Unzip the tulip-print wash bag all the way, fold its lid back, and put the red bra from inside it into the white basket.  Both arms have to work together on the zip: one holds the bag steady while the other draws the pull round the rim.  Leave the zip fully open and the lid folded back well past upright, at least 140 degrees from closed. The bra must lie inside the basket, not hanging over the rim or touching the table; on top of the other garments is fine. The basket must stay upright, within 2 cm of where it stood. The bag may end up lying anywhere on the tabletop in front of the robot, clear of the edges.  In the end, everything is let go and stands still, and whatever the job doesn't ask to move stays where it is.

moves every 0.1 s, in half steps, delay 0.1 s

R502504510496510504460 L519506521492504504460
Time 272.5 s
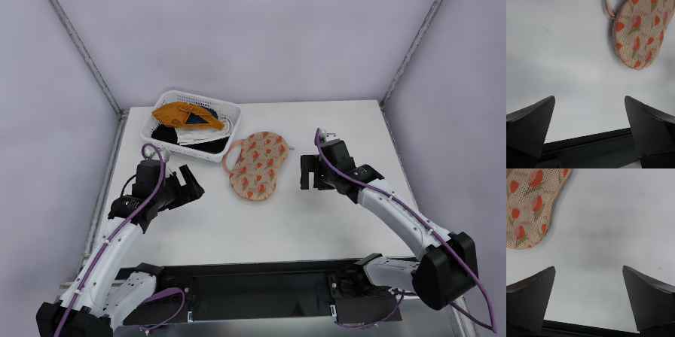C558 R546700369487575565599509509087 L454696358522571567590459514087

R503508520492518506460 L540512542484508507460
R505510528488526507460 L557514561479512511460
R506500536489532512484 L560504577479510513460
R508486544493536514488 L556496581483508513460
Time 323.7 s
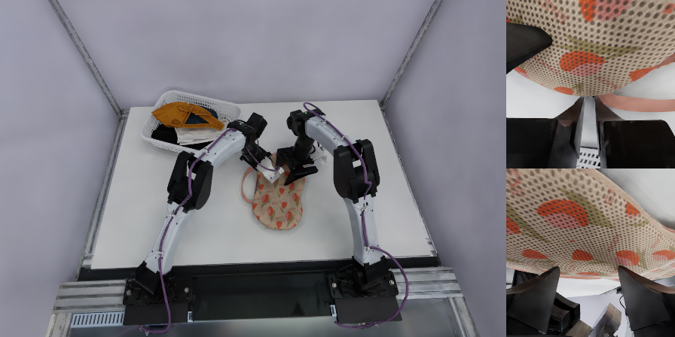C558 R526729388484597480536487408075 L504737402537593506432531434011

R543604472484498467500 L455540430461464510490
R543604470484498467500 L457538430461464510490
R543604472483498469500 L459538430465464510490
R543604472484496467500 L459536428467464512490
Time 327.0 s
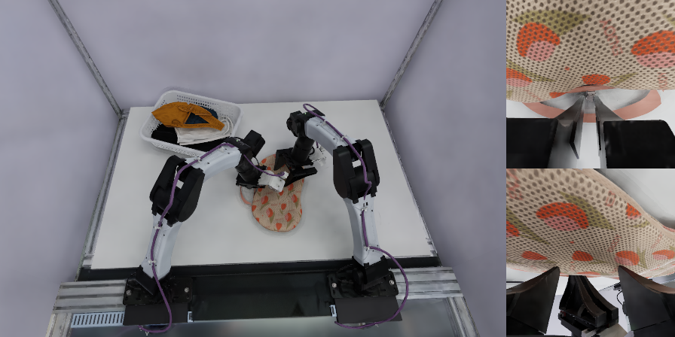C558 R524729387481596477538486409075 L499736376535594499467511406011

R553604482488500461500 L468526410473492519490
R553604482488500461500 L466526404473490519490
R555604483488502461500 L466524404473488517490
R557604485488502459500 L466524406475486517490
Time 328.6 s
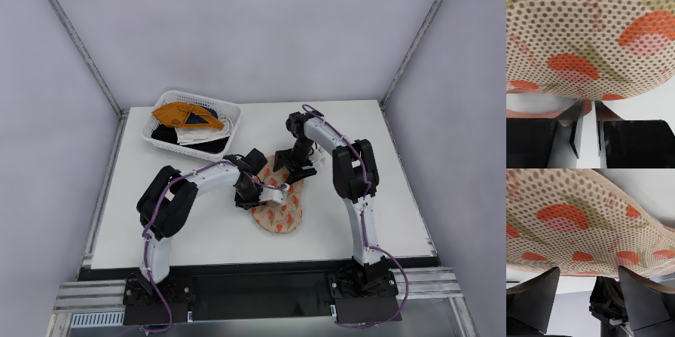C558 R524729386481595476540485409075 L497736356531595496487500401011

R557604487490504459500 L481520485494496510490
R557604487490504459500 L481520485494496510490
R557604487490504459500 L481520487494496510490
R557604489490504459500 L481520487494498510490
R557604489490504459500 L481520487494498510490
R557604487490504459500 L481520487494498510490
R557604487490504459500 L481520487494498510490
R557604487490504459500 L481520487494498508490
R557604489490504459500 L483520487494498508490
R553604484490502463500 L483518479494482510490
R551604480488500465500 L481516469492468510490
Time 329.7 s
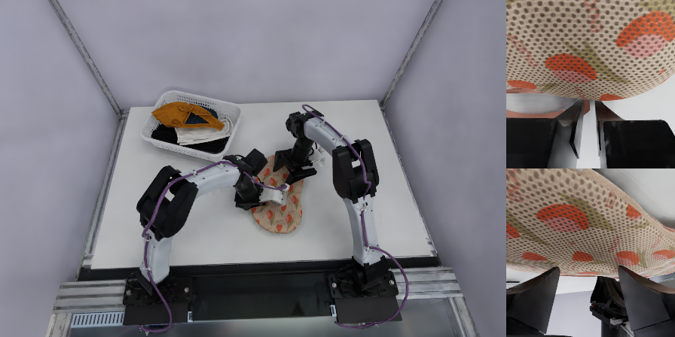C558 R524729386481595476540485409075 L497736356530595496488499401011

R549604476488500467500 L484514459492458510490
R545604474487498471500 L486514459494454510490
R545604474487498471500 L490512461496452508490
R545604474485498469500 L492512462498450508490
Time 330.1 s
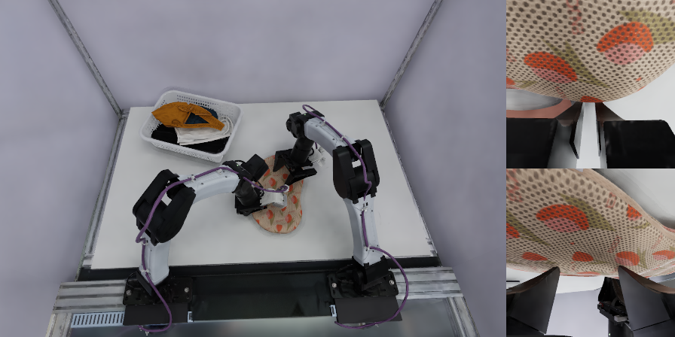C558 R524729386480595476540486409075 L497736350529596497502497400011

R545604474486498467500 L494512464500448508490
R545604474486498467500 L498510468500448508490
R545604474486498467500 L499510470502446508490
R547604474486498467500 L499510472502444508490
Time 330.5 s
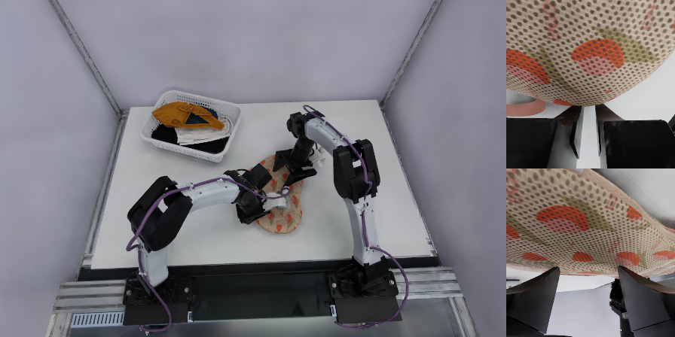C558 R524729386480595476540486409075 L500736343529596503522496403011

R547604474486498467500 L499510474502440508490
R547604476488498465500 L503508474502436508490
R547604476488498465500 L507508474500434508490
R549604476488498465500 L511508472500432506490
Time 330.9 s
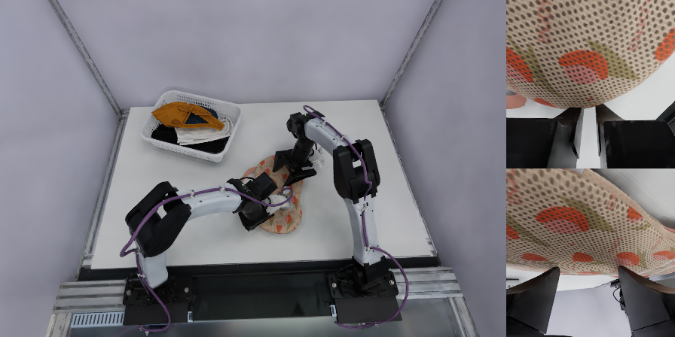C558 R523729385479595476540486409075 L502736339526596509540498409011

R549604476488498465500 L513506475500432506490
R549604476488498465500 L511506480500430506490
R551604478488498463500 L513506487500428506490
R551604478488498463500 L517504489500428506490
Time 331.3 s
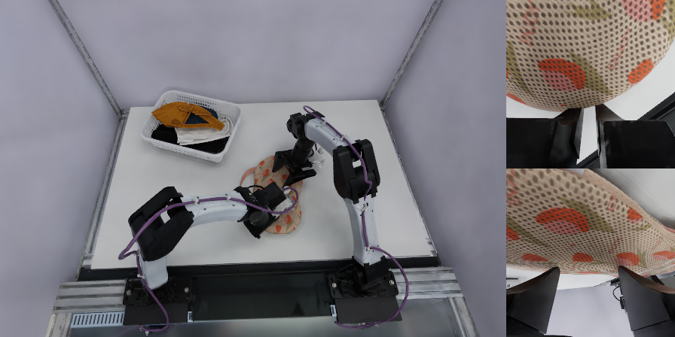C558 R523729385477594475540486410075 L507736334522596516564498423011

R553604480490498461500 L522504491500428506490
R553604480490498461500 L526504493500430506490
R553604480490498461500 L526504495498434506490
R553604480490498461500 L524504499498438506490
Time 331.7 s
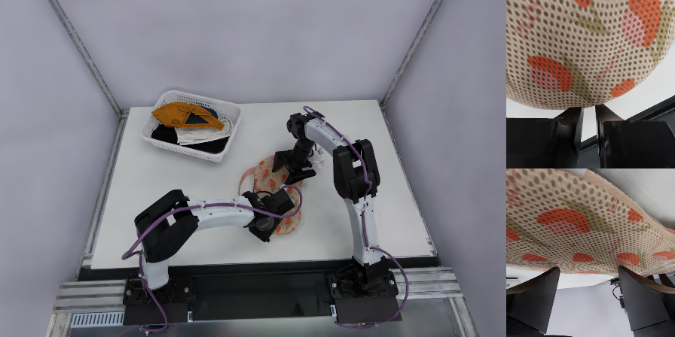C558 R523729385477594475540486410075 L512736332517596521581499442011

R553604480490498461500 L518504503498446506490
R553604480490498461500 L512504507500458504490
R553604480490498461500 L512504507500462502490
R553604480490498461500 L516502507500464502490
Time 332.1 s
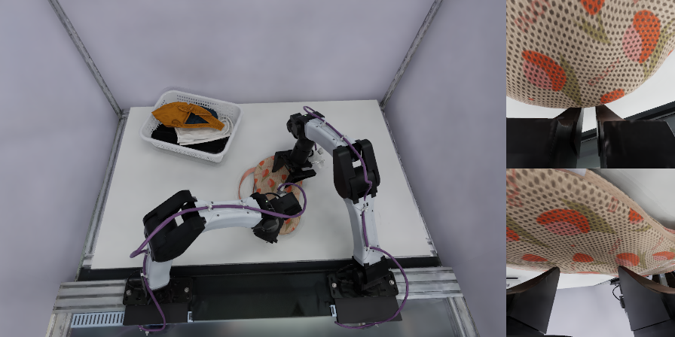C558 R523729385477594475540486410075 L514736332511597523590500456011

R553604480490498461500 L522504505500464502490
R553604480490498461500 L526504505500466500490
R553604480490498461500 L524504505500470500490
R553604480490498461500 L520504507500478500490
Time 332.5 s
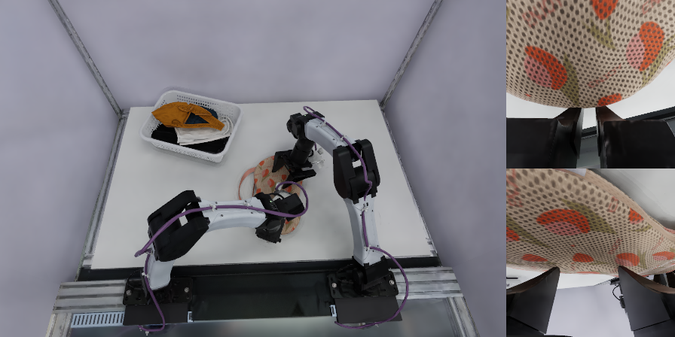C558 R523729385477594475540486410075 L515736332508597524594501466011

R553604480490498461500 L518504507500482498490
R553604480490498461500 L516504509500488498490
R553604480490498461500 L516504509500490498490
R553604480490498461500 L516504509500492498490
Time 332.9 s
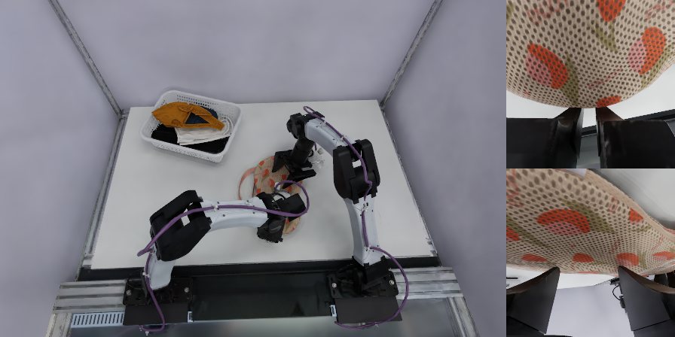C558 R523729385477594475540486410075 L516736332506597524596501471011

R553604480490498461500 L516504509500492498490
R553604480490498461500 L516504509500492498490
R555604481490498461500 L516504509500492498490
R553604480490498461500 L516504509500492498490
R553604480490498461500 L516502509500492498490
R553604480490498461500 L516504509500492498490
R553604480490498461500 L516504509502494498490
R553604480490498461500 L514504509502494496490
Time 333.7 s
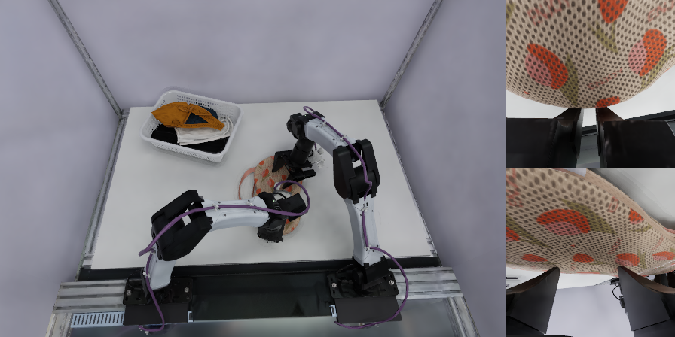C558 R523729385477594475540486410075 L516736332505597523596502472011

R553604480490498461500 L514504509502496496490
R555604481490498461500 L514504509502496496490
R555604481490498461500 L514504509502496496490
R553604480490498461500 L514504509502496496490
R553604480490498461500 L514504509502496496490
R553604480490498461500 L514504509
R555604481490498459500 L514502509
R555604481490498459500 L514502509
R553602480490498461500 L512502509
R553604480490498461500 L510502508
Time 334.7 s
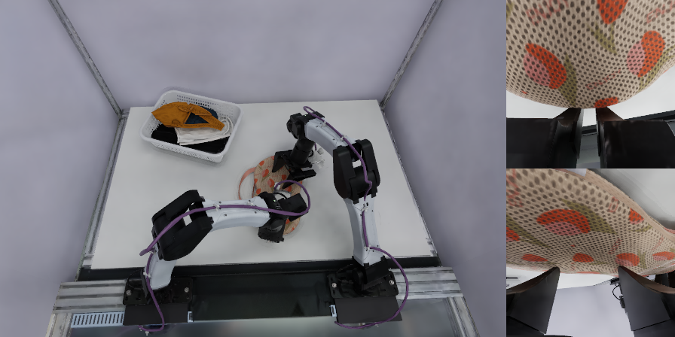C558 R523729385477594475540486410075 L516736332505597523596502474011

R555604481490498461500 L510502508
R553604480490498459500 L510502508
R553604480490498459500 L514504501506484496490
R555604481490498461500 L518504495508468496490
R555602481490498461500 L528504491508454496490
R553604480490498459500 L534504492506448496490
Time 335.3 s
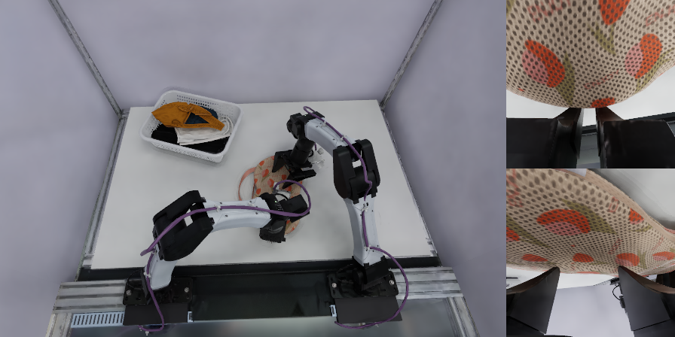C558 R523729385477594475540486410075 L519736332504596526599501483011

R553604480490498459500 L536504496502444498490
R555604481490498459500 L534504498498442498490
R555602481490498461500 L534506502496442496490
R555604481490498461500 L532506503494442496490
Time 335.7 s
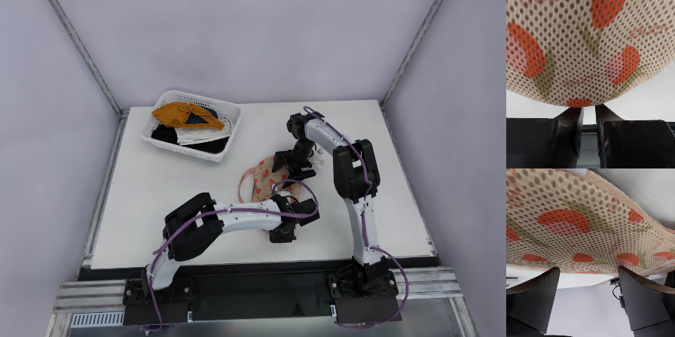C558 R523729385477594475540486410075 L525736333499596527600499508011

R555604481490498459500 L530506509492442494490
R553604480490498459500 L529506511490440490490
R555602481490498459500 L527508515487440487490
R555602481490498459500 L527508517487442483490
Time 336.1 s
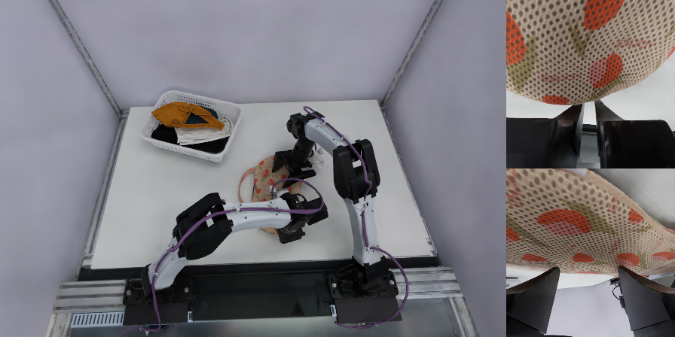C558 R523729385477594475540486410075 L530736334497597524595495532011

R555604481490498459500 L529508525483442481490
R553604480490498461500 L533510530481442479490
R555604481490498461500 L536510536481444481490
R555602481490498459500 L536512542483448481490
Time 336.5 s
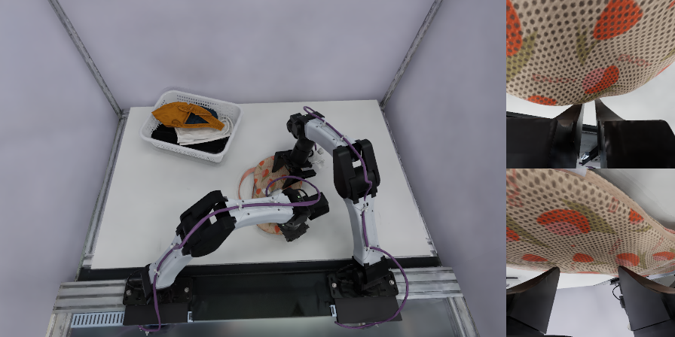C558 R523729385477594475540486410075 L534736336500599516584491554011

R553604480490498459500 L532512548491460484490
R555602481490498459500 L528514551497470484490
R555602481490498459500 L526514553507480486490
R553602480490498459500 L523516557515486487490
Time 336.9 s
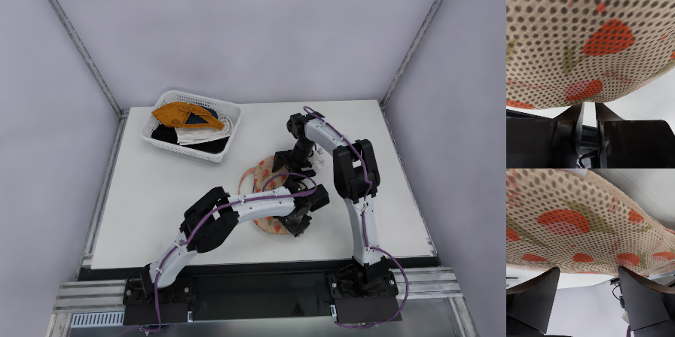C558 R523729385477594475540486410075 L538736340504599511573490567011

R553602480490498461500 L521516559521490487490
R553604482490498461500 L517516557521492489490
R553604480490498459500 L517516561521492489490
R555602481490498459500 L515518563522492491490
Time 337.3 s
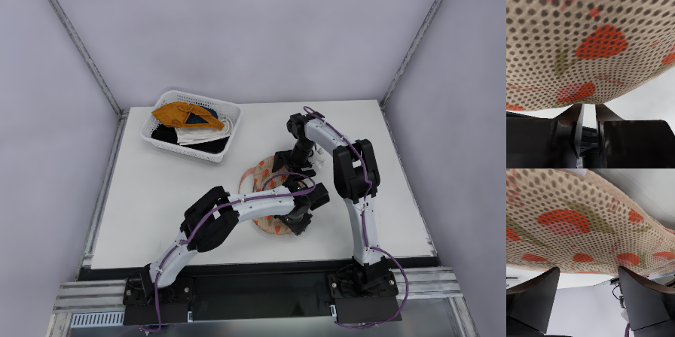C558 R523729385477594475540486410075 L539736341506599512570488570011

R555604481490498459500 L515518567524490493490
R555604481490498459500 L515518569526490493490
R553602482490498461500 L515518571526490493490
R553602480490498459500 L511518569526492495490
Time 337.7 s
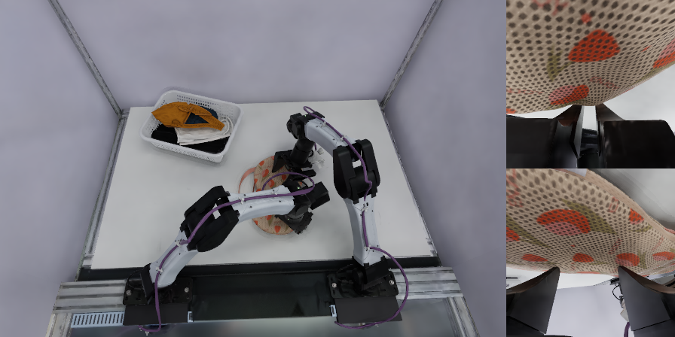C558 R523729385477594475540486410075 L540736343507599514568485572011

R553602480490498459500 L509518564524494497490
R555604481490498459500 L507518560522496497490
R555604481490498459500 L507518558522496497490
R553604480490498459500 L505518556522498499490
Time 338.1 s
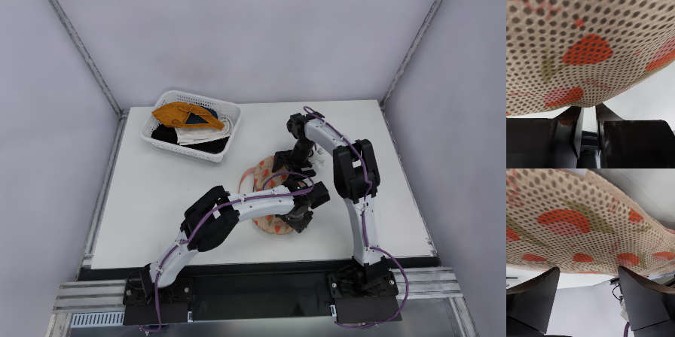C558 R523729385477594475540486410075 L541736344507599515566484573011

R553604480490498459500 L505518556522498499490
R553602482490498461500 L505518556520498499490
R555604481490498459500 L505518556520498499490
R555604481490498459500 L509512558518496497490
R555604481490498459500 L513504561516496497490
R553602482490498461500 L517498563514494495490
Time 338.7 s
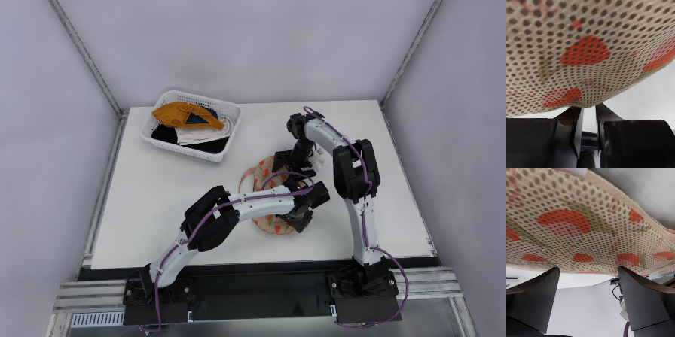C558 R523729385477594475540486410075 L541736345508598516565483574011

R553602480490498461500 L519492563512494495490
R555602481490498459500 L515492557512498495490
R555604481490498459500 L512492553512500495490
R553602480490498459500 L510492549514502495490
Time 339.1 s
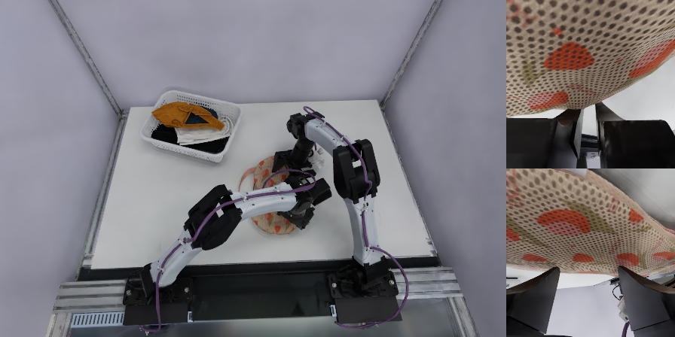C558 R523729385477594475540486410075 L542736347507599515563484576011

R553602480490498461500 L510492549514502493490
R553602480490498459500 L510492549514502493490
R553604480490498459500 L512492549514502493490
R553602480490498459500 L512492549514502493490
R553604480490498461500 L512492549514502493490
R553604480490498459500 L510492549514502493490
R553604480490498459500 L510492549514502493490
R555602481490498459500 L514490553516498493490
R555602481490498459500 L513488559516496491490
R555602481490498459500 L515486561518494491490
R553602482490498459500 L517484565519492489490
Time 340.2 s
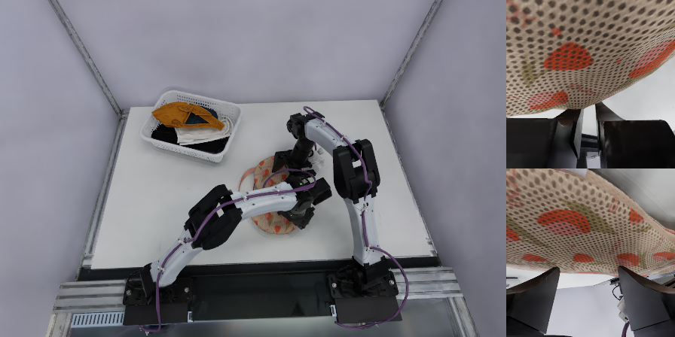C558 R523729385477594475540486410075 L542736347506599515563485576011

R553604482490498459500 L519480571521488487490
R553604480490498459500 L519480573521488487490
R555606481490498459500 L519480571521488487490
R555606481490498459500 L519480571521488487490
R555604481490498459500 L519480571521488487490
R553604480490498459500 L519480573521488487490
R553604480490498459500 L519480571521488487490
R553604480490498459500 L519480571521488487490
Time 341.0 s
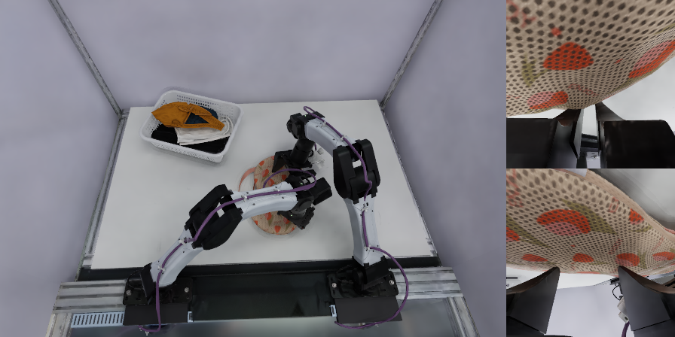C558 R523729385477594475540486410075 L542736347506599514563485576011

R555604481490498459500 L519480571521488487490
R555604481490498459500 L519480571521488487490
R553604480490498459500 L512486543512492493490
R553602480490498459500 L503494514504498498490
R553602480490498459500 L500498502500500500490
R541576486491498470500 L500498502500500500522
R526550491495500480500 L502496504502500498522
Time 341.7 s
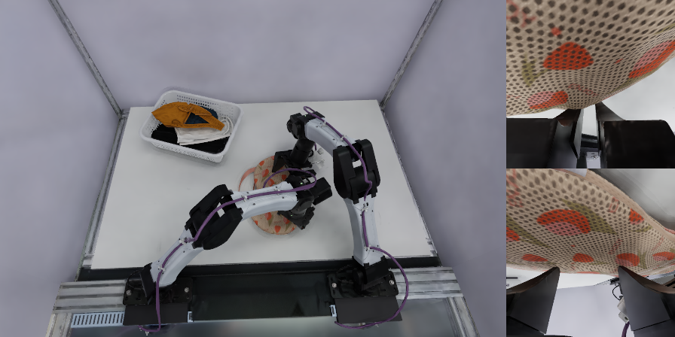C558 R523729385477594475540486410075 L542736347506599514563486576012

R516530493497500488500 L502496506502500498519
R508490496498500494500 L508470504506500492500
R502450498500500498500 L514442503511500484500
R512452501506488496460 L514422503509512476500
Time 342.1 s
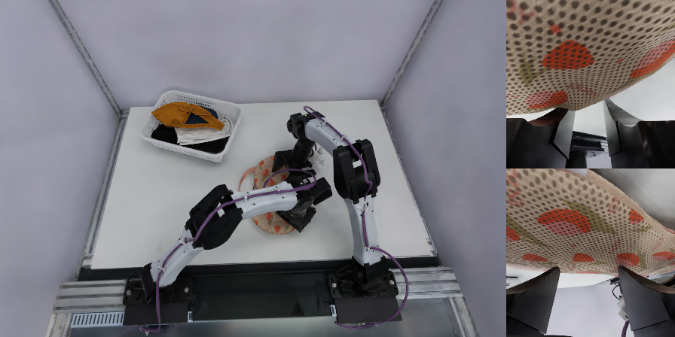C558 R523728385477594475540486410075 L542736346506599513562486577032

R524454505514474495460 L512402503510526466500
R532462509524462493460 L512388505510538458483
R537466514528456493463 L513384513510544452483
R539464518532454494468 L501400520518548463488
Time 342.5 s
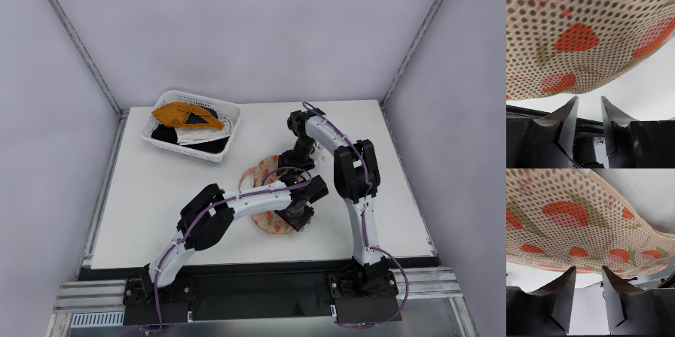C558 R526727384483596476553488416016 L541728344517598510569480570015

R541460522536452496485 L489418518525552475500
R539454524538452496500 L475436513531556485500
R541450526542452496500 L465444510534558492500
R543450528542452496500 L457446514536558492500
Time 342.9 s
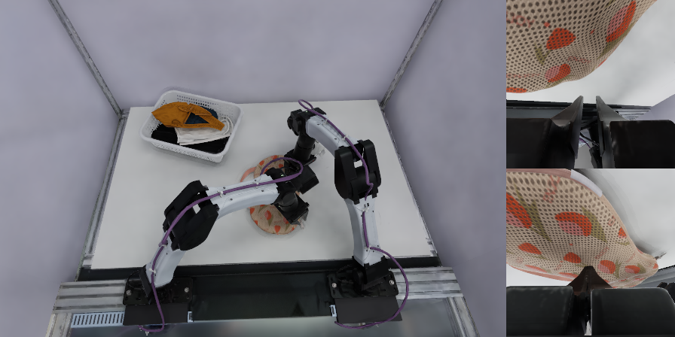C558 R529726384489598481569494428000 L538723345524596511580474555015

R545456528542452496500 L455446522538558492500
R545460532542452496500 L455446524540556492500
R547462532542452496500 L457446526542556492500
R546460536542452496500 L455450526542556494500
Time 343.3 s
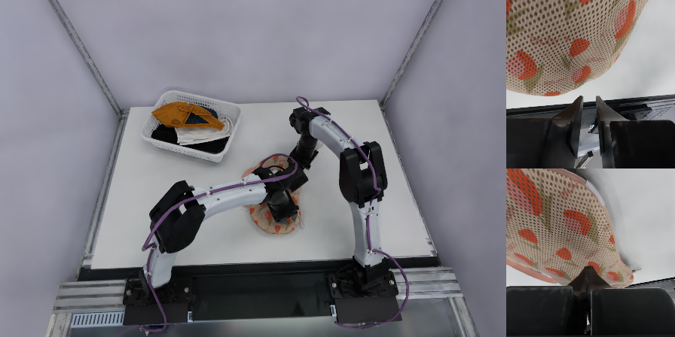C558 R534724384494599492584500446000 L530721344525596514591472530015

R546458538544452496500 L455452528544556494500
R544456542544454496500 L452452532544556494500
R544456540544454496500 L452454532546556494500
R542458542546454496500 L452454532546556496500
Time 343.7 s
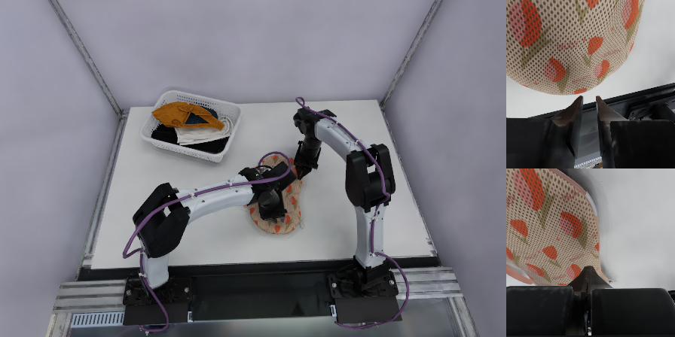C558 R540723384496600503595505471000 L521718343528594518596471500015

R542460540546452496500 L454454532546556494500
R538460534546452498500 L456456532546556496500
R533460532548452498500 L454460534546554496500
R525464523548454504500 L460464534544554494500
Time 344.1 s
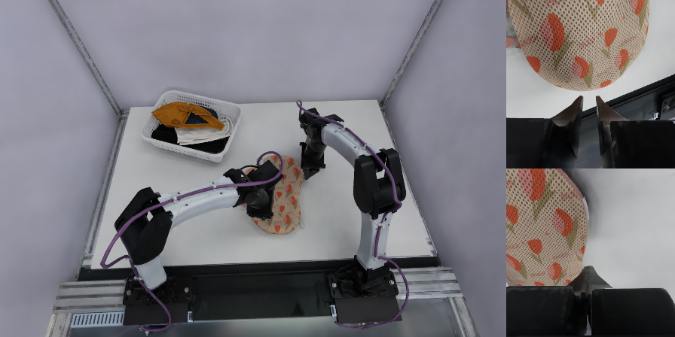C558 R544723383495599513599506492000 L513717343531593522594475476015

R519466519548454508500 L464466534544556492500
R509468514547454512500 L472470537543556484500
R502470510547454516500 L480472537541556476500
R494472506547452520500 L488476537539556470500
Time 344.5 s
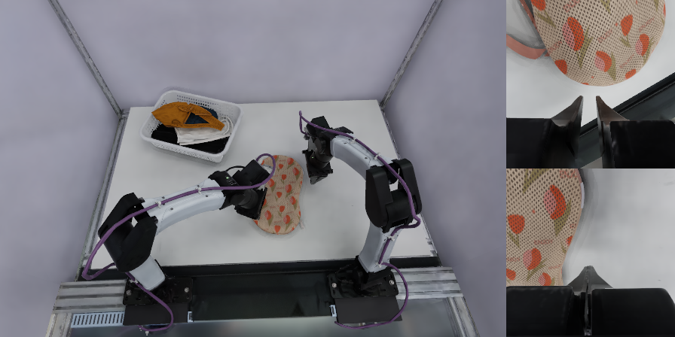C558 R548723377489597524598507518000 L504717345536590525584480450015

R490472502547450522500 L498476540540558466500
R490472504549452522500 L504474540540560462500
R486470503549450522500 L508474540542560462500
R484470503549450522500 L508472538542560460500
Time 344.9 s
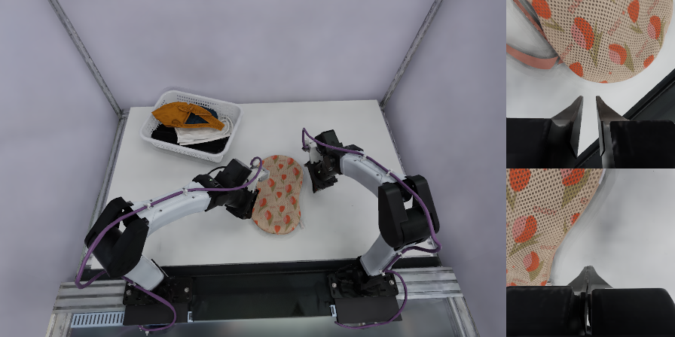C558 R549725369476592530591510541000 L499720347549584522569477432015

R484470503547450522500 L510470539544562460500
R484472501547450522500 L508470536544562460500
R484472499547450522500 L508470536544562460500
R482472495547450524500 L506474532544562460500
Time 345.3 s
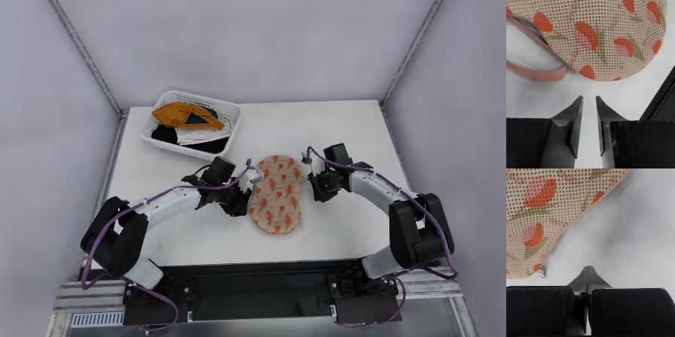C558 R549726363464587533580510559000 L496720350562576517552476418015

R482472495545448524500 L505480528542562462500
R480472493545448524500 L501488524542564464500
R478474493545448522500 L497494522540564466500
R462496494539458520500 L499492518538560466500
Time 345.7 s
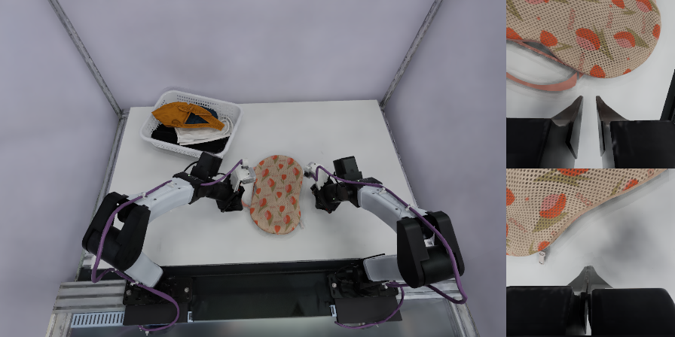C558 R549728356450580533564508577000 L493721353575566509528481406015

R452510502533470518500 L501488516536554468500
R445518509527482515500 L507480514533548470500
R451502522525488513500 L513468515529538473500
R464486532523496513500 L519478515525528477500
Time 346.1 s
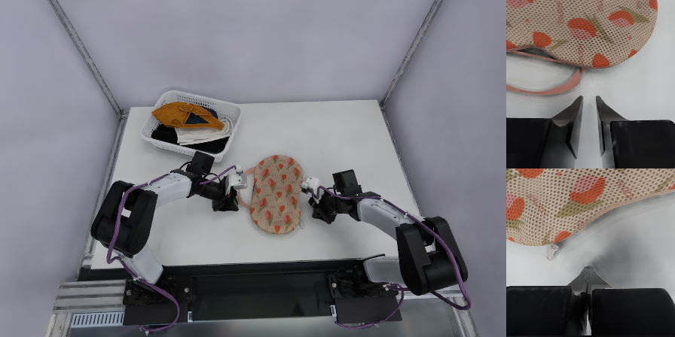C558 R545734350442575531550503586000 L490724354581558497504488401015

R476478533517500513500 L522490511521520481500
R485478529514502511500 L522500509517514485500
R485478525512502511500 L524502511517510485500
R487478523512502509500 L524498511517510485500
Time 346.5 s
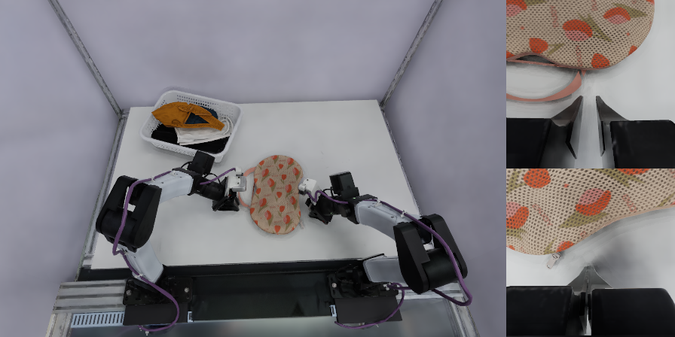C558 R544734351441574533549501587000 L490727354582557494499491400015

R487478523512502509500 L524498507515510485500
R487478523510502508500 L522502503513510485500
R487478523510502508500 L520502501513510487500
R487478523510502508500 L520502499513510487500
